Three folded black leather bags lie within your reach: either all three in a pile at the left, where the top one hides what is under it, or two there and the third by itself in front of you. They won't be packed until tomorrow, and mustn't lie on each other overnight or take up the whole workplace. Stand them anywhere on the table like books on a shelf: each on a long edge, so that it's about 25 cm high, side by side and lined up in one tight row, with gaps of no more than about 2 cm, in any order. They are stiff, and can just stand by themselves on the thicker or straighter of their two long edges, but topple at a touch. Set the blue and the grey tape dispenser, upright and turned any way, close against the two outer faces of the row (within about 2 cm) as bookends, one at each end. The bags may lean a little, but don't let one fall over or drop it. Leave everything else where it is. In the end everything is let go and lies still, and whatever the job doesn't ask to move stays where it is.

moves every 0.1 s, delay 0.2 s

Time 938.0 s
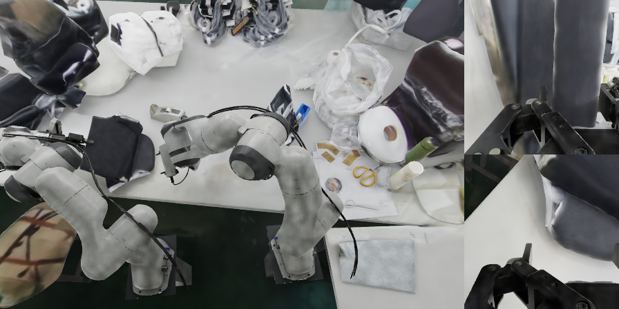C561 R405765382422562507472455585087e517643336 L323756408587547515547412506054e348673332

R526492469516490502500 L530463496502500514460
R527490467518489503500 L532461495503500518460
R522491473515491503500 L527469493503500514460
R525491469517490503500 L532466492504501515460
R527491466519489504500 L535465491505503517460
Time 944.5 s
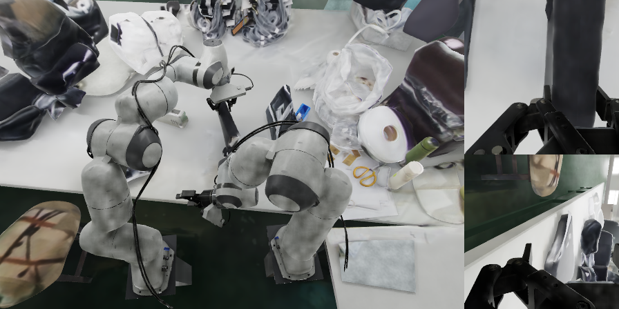C561 R437761337408538509462408503087e535626312 L488729435508599492404506472049e424643338

L529498509498512500490
L525497508498511500490
L520496507498510500490
L519495506499509499490
L518494505499508499490
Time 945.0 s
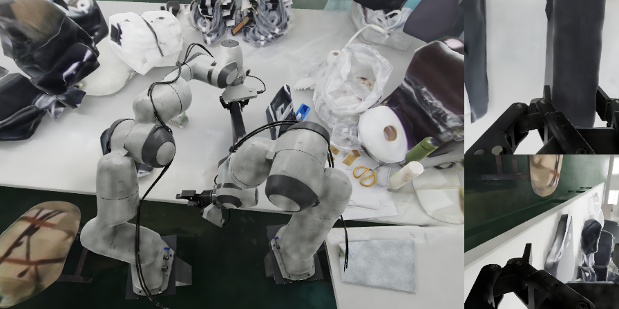C561 R437761337408538509462408503087e535626312 L500732438507599491401505486049e430652344

L516494503498507500490
L514493502498507500490
L513493502498507500490
L512494502499506499490
L511494501499506499490
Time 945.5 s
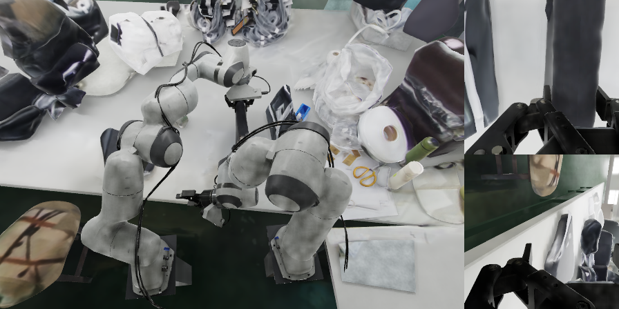C561 R437761337408538509462408503087e535626312 L505733440506599492400505493049e434657347

L509493500498505500490
L506492499498504500490
L504491498498504500490
L503491498498503500490
L502491497498503500490
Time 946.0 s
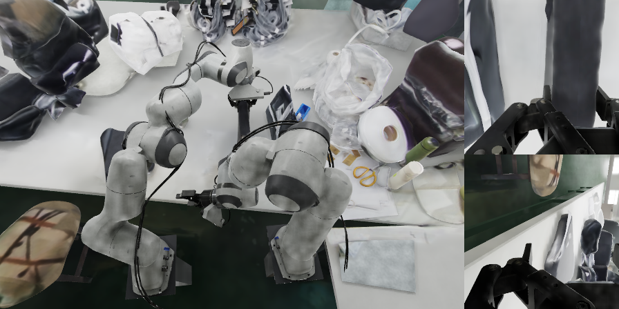C561 R437761337408538509462408503087e535626312 L508734441506599492400505496049e436661348

L501491497498503500490
L502492498
L502495498
L502498499
L502500499
